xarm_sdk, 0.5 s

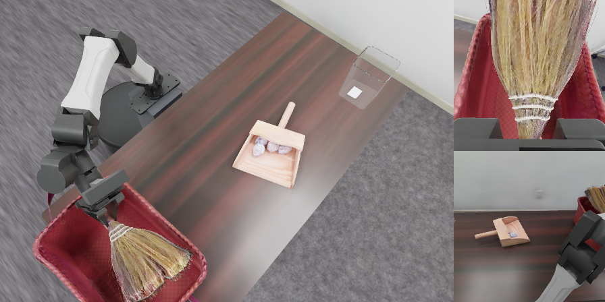R 339 -402 187, 74 -20 -64, 0 -96 29, 15. Camera 676 -361 959, -30 34 -89, 74 67 1
arm.set_servo_cartesian([339.3, -401.9, 187.0, 155.4, -45.3, 17.9])
arm.set_gripper_position(177)

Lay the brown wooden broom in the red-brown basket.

arm.set_servo_cartesian([331.2, -411.9, 99.4, 164.2, -35.3, 10.9])
arm.set_gripper_position(0)
